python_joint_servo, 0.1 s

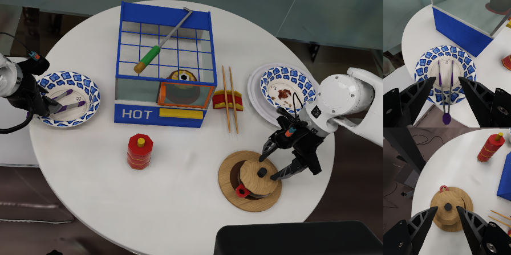R joints -1 -23 -18 -98 23 2 68, 340 -233 111, -16 44 -89, 94 34 0, 39. L joints 17 -39 7 -58 -59 21 -37, 565 261 70, 39 -47 -80, -76 -65 1, 47. Camera 5 141 856, 50 -23 -83, -13 -97 19
right.servo_j([-0.016, -0.395, -0.315, -1.718, 0.409, 0.028, 1.187])
right.gripper.move(0.039)
left.servo_j([0.297, -0.682, 0.116, -1.017, -1.021, 0.360, -0.649])
left.gripper.move(0.047)

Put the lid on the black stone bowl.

right.servo_j([0.030, -0.349, -0.295, -1.702, 0.422, -0.008, 1.261])
right.gripper.move(0.040)
left.servo_j([0.245, -0.582, 0.111, -1.140, -1.011, 0.405, -0.658])
left.gripper.move(0.048)
